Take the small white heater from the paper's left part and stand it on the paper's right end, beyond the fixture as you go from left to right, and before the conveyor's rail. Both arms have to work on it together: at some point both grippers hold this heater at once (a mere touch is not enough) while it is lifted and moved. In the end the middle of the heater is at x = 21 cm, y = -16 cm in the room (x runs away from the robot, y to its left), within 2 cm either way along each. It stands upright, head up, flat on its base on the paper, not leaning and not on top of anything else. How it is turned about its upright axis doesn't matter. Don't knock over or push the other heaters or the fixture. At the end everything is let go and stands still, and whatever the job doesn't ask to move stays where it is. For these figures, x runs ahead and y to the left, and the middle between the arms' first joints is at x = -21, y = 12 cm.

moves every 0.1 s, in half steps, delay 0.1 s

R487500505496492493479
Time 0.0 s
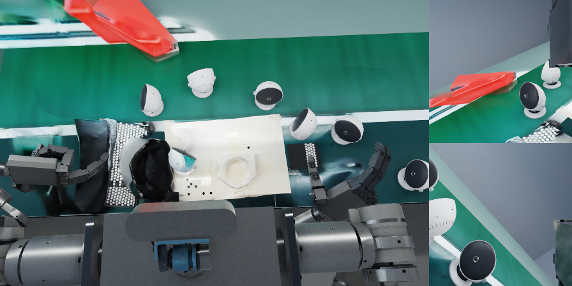C573 R597747312497535594400502496162e602744238 L374747324496534594594470515168e355737265

R473500509494482488479
R447500516492476484495
R426500523491472482500
R407502528489468479500
R392506531485466476500
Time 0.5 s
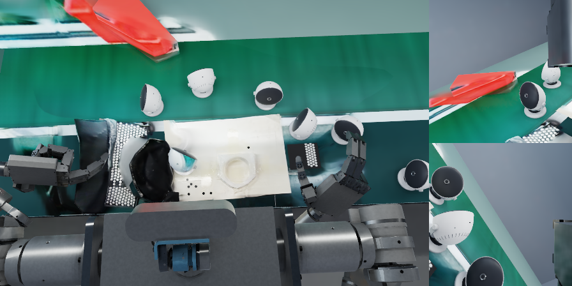C573 R583748316484545588405516475142e606743240 L374747324496534594594470515168e355737265

R390506530485462476500e519496519
R390506528486458473500e529494521
R392508527485458472500
R392510527483456471500
R391512525483454471500
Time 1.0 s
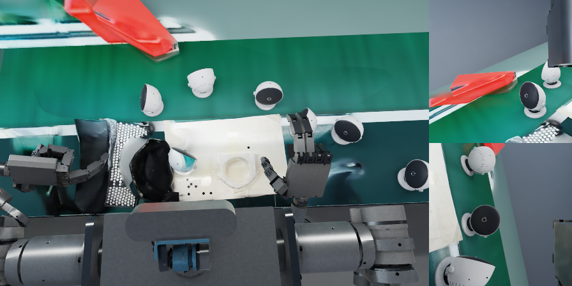C573 R549752325467567567433533434142e614741249 L374747324496534594594470515168e355737265

R392514522483454468500
R392514522483454468500
R392514522482454469500
R390516519482456469500
R392516518483456471500
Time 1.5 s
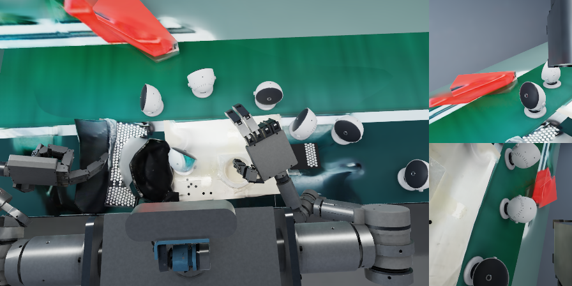C573 R518758330469587538480533408142e619735266 L374747324496534594594470515168e355737265

R390520514483456473500
R388524511486458473500
R389526508487462475500
R389528504487464475500
R402528497488468477500
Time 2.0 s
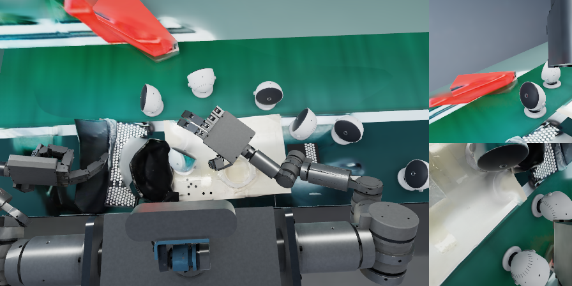C573 R489768332484598513524517404142e607726289 L374747324496534594594470515168e355737265

R416528494490472480500
R443522494492476484500
R464512496494478485500
R483504498498488492500
R496498502
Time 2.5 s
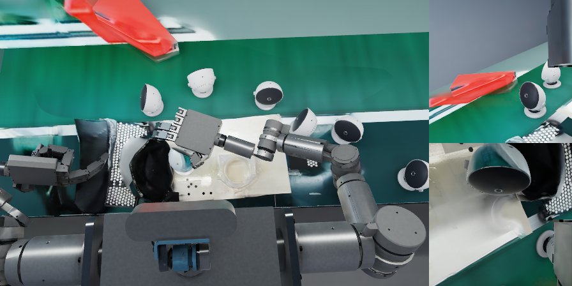C573 R475773331496600504544505410142e591714304 L374747324496534594594470515168e355737265

R498498496
R498498496
R498498496
R498500496
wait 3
R500512500
R500524500
R501552502
R501572502
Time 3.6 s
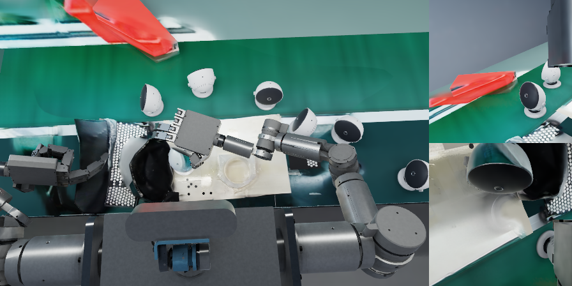C573 R475777332496600504544505410142e588714304 L374747324496534594594470515168e355737265

R502582499
R499586498
R499580498
R502572499
R499548498
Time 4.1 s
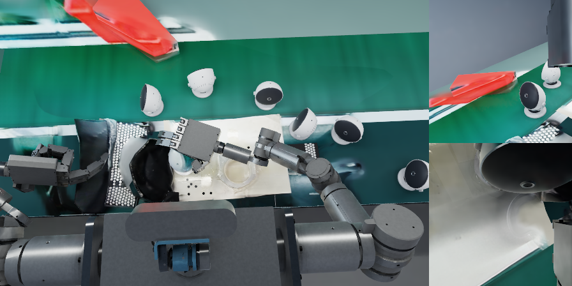C573 R476800332496600503544505410143e574722294 L374747324496534594594470515168e355737265

R499528498
R498512496
R499504498
Re494502492
hold
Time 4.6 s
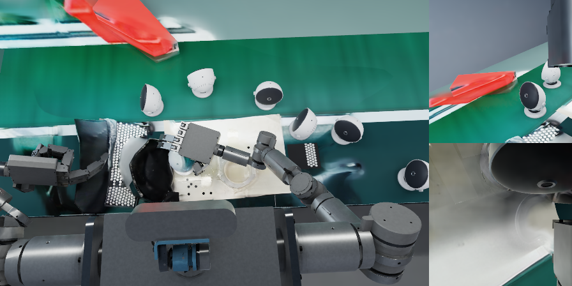C573 R476804332497600504544505411142e565726287 L374747324496534594594470515168e355737265

hold
hold
hold
hold
R497498504500500500460 L500500500500500500484
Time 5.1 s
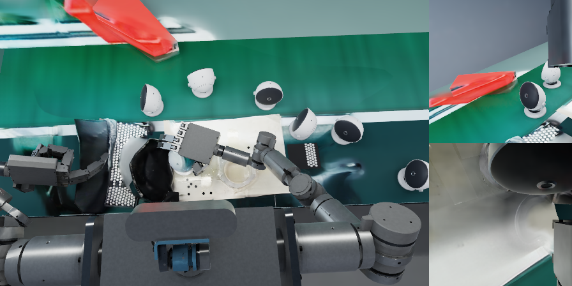C573 R476804331497600504544505411142e564726286 L374747324496534594594470515168e355737264

R495498507500500500460 L500500500500500500484
R495500507500500500473
R495500507502498499482 Le475496474
R498502505502498499492 L519506497505504502500e480504461
L536516490511508503500
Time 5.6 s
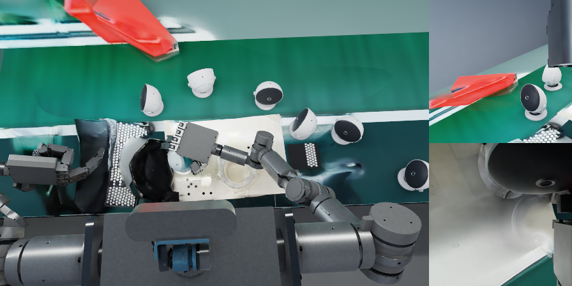C573 R474804332497600504545505411089e565726287 L375748324497533594595470513153e355739260

R504484498500502500500 L571526490514510502500
R504466498 L601536486517512502500
R505418497499518503500e629460593 L617542482522514502500e551532433
R512386496498528505500e638486552 L623548481523516501500e552526428
R522392482496532505500e617526495 L626552477522518502500
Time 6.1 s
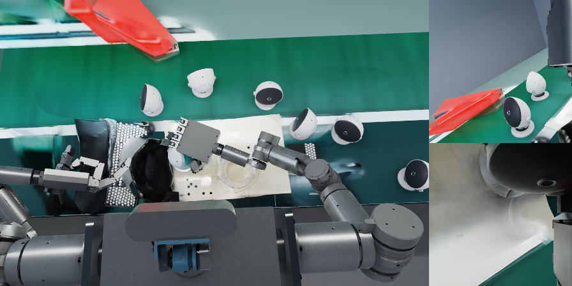C573 R476792333499600507535507406089e579724294 L401758321509513599596473495153e366745249

R524426494496526502500e574536473 L572528487511510499500
R521430496496526505500e547548451 L573528489512510498500
R516444492497520504500 L557520493512508501500
R519442484496524505500 L573528489511508499500
R518456491496520502500 L555520498511506499500
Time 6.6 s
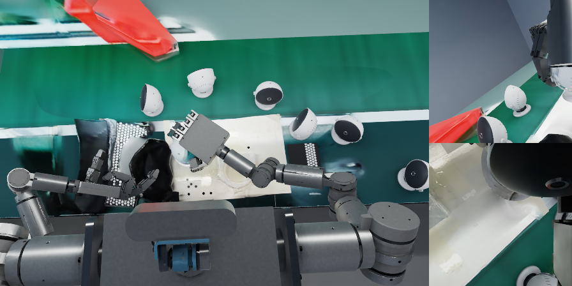C573 R483773331500600508512508401086e593732287 L421766320518499598596478482153e377748240

R523446484493526504500 L573526489511510499500
R527442486498530501500 L611540501519512501500
R515458481496526505500 L630544498516512501500
R504480491499512503500 L629534509513508500500
R497496495 L629528518508506498500
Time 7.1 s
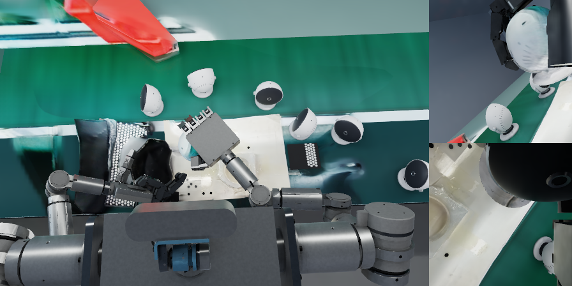C573 R487763328499600505491505401086e592739276 L448777320528487595594484470154e389747238

L620518527504504495500
L611510532
L579502526
L551500516
L523500509
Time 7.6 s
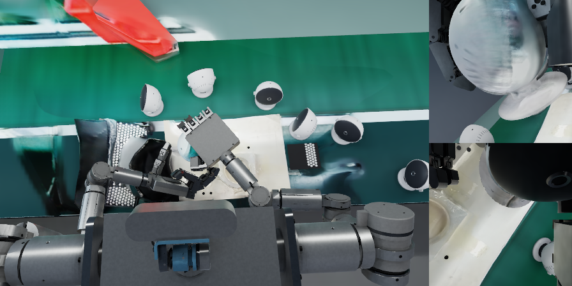C573 R487763328499600505491505401086e591739275 L473780328531485594593484467154e402745245

hold
hold
hold
hold
hold
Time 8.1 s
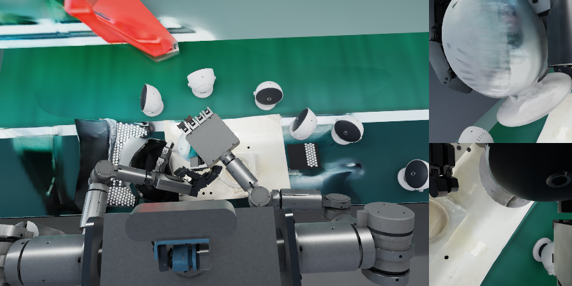C573 R487763328499600505491505401086e591739275 L474779328530484594593483467154e403744246

hold
hold
hold
R500500500500500500493 L506490503506498495473
R500500500500500500493 L510482506511500492473
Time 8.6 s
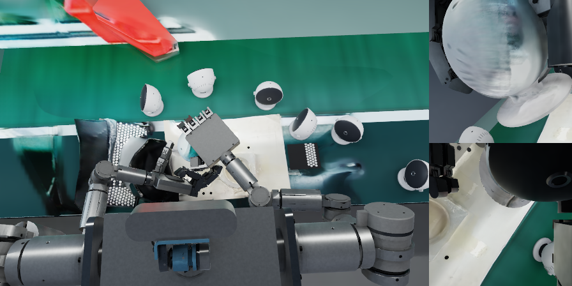C573 R487763328499600505491505401086e591739275 L474778329529482594593482468133e403744245

L512480505511500490494
L513480507512500489500
L506490503506500495500
hold
hold
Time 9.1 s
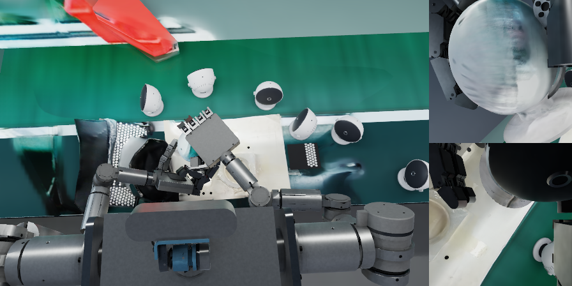C573 R487763328499600505491505401084e591739275 L477775330528473592592479466127e404744244

hold
L500500500500500500460
L500500500500500500460
L500500500500500500460
L500500500500500500469
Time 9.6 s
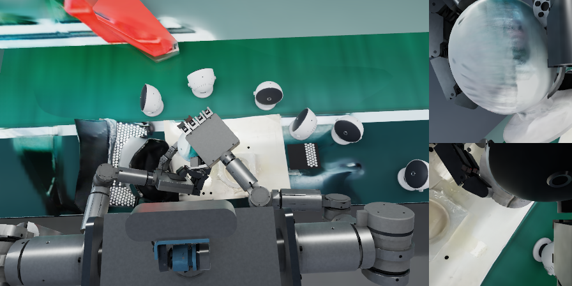C573 R487763327498600505491504400083e591739275 L477775329528474592592479466075e404744244

L500500500500500500485
L500500500500500500493
L500500500500500500495
L500500500500500500495
L500500500500500500495
L500500500500500500505
hold
R512494505 L513492502
R523486509 L524486508
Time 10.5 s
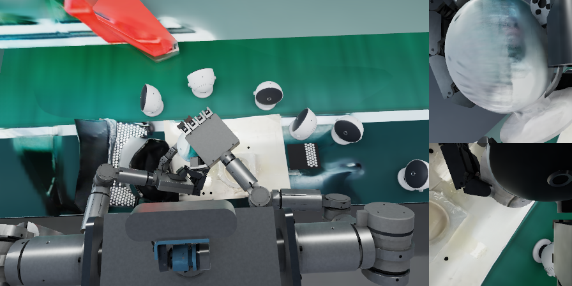C573 R488762328499600505491504400083e594739275 L478775330527474593592479467064e405743245

R548480514 L546480514
R568474519 L566472518
R577476523 L578472520
R583480525 L584478524
R584488524 L582484523e522478543
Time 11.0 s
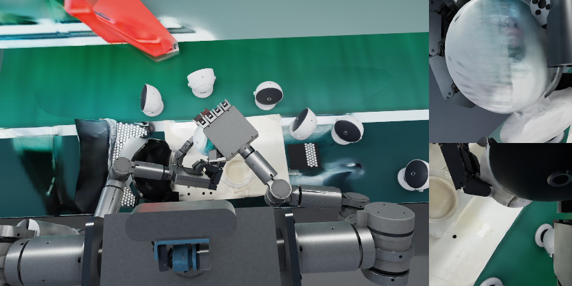C573 R503757332499600505491505400083e606737276 L493769334528473592592479467064e412740250

R582496523 L579486522e515478546
R558498517 L557494513
R538500512 L536496508
R519500506 L516498505
R505500502 L505498502e492502506
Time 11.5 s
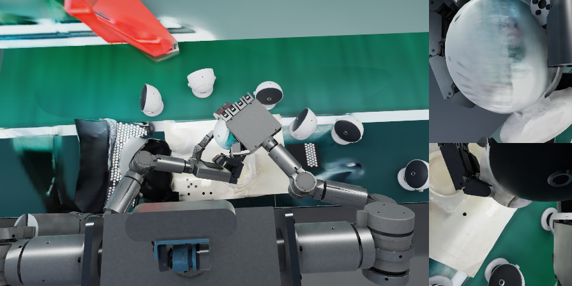C573 R518755336498600504491504400083e620733274 L508768338527474593592479467064e418735259

Le491504505
hold
hold
hold
L504500498502500499490
L509502495
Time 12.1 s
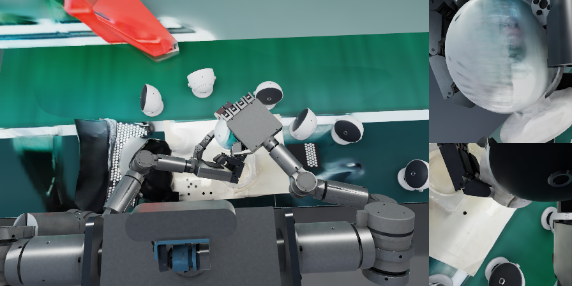C573 R518755337499600505491505401083e622732273 L509768339527473592592478467064e417734260

R510496502 L517496498500500500490
R519492501 L521490501500500500490e495496516
R540486499 L540484499500500500491e503486523
R556480500 L558478499
R564480502 L564476498
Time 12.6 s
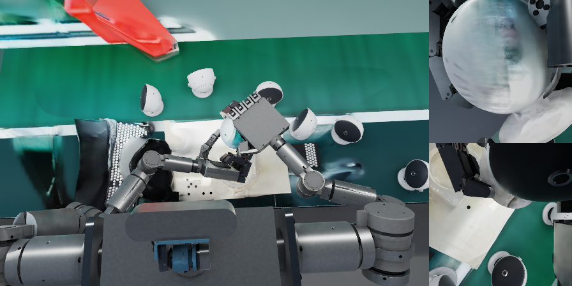C573 R525753337499600505491505401083e626730272 L516765339526473593592478468062e419732263

R564482502 L564478501
R548488502 L547486500
R530492502 L529490499e503478528
R513496502 L513496500
R504500500 L504500500
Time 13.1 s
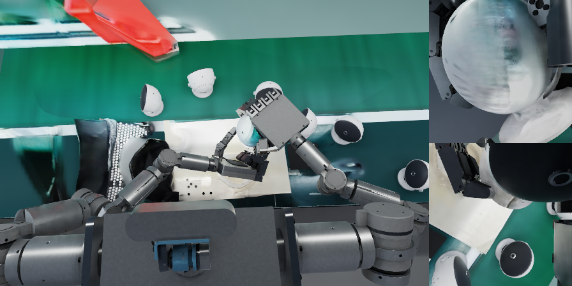C573 R537749337498600504491504401083e637724267 L528761339526473593592478468062e425724268

hold
hold
hold
hold
L500500500500500500540
L500498500500500500540
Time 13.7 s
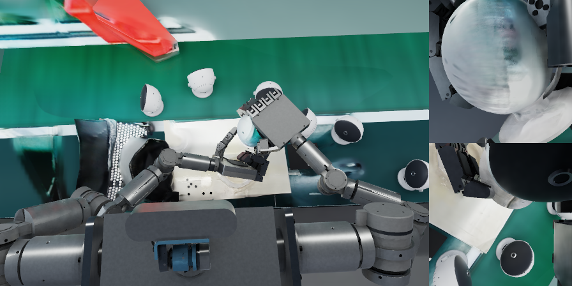C573 R537749337499600505491505401082e637724266 L528761339527473592592478467083e425724269

L499500498498500501540
L500502500500500500540
L500500500500500500540
L499500498498500501523
L498500501500500500506
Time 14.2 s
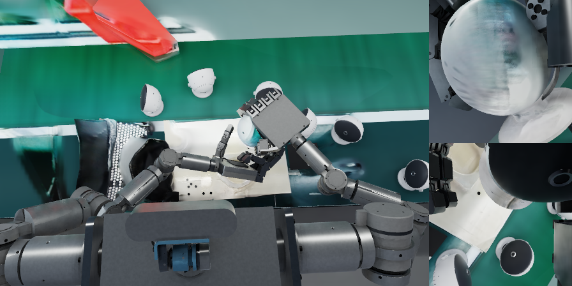C573 R537749337499600505491505401082e637724266 L528761338527473592592478467153e424724269

hold
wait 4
R514502510 L487500493
R529504521 L476500483
R556524534499500498500 L447502471
R570538543498500501500 L419502461
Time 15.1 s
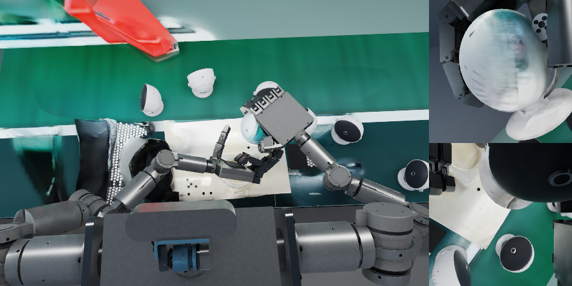C573 R541750340498600505492505400082e637724264 L524760336527473592592478467156e421728266

R549532529 L450504474e442538480
R536544522496502500500 L440500480e433532488
R523542510495498503500e409570446 L451496485
R529560512492500511500 L438496480
R529596512493496508500 L401492475
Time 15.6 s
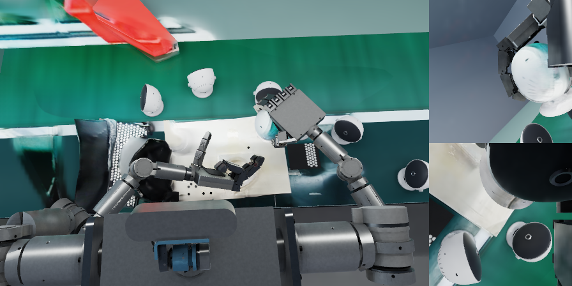C573 R555764347499600503495503400082e621739249 L506759329527472592591477466156e401740258

R522608511491498509500 L385492479
R511610503490496507500 L384490481
R506612503492496506500 L383488484
R503610501494498505500 L392490488
R500606500 L401490491
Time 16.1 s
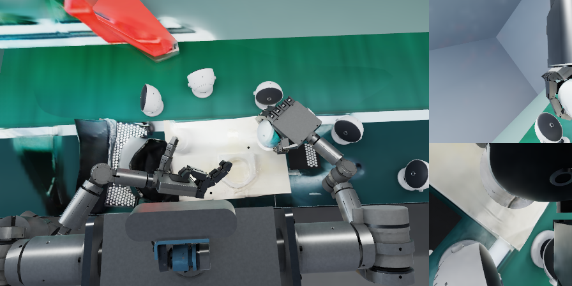C573 R559792348495600496498496400082e606745249 L478756324527473592591478466156e380745252

R497580499 L427494495e453498479
R499556498 L453496497e476498483
R498534501 L479498499
R498522501 L496500500
R498510501
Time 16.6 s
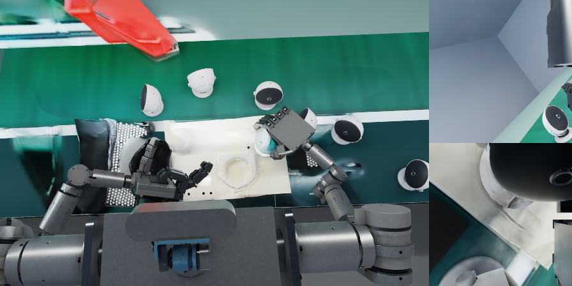C573 R559809348493600495498495400082e601746255 L464754323527473592592478467156e369744248

hold
hold
hold
R500500500498500501540
R500500500498500501540
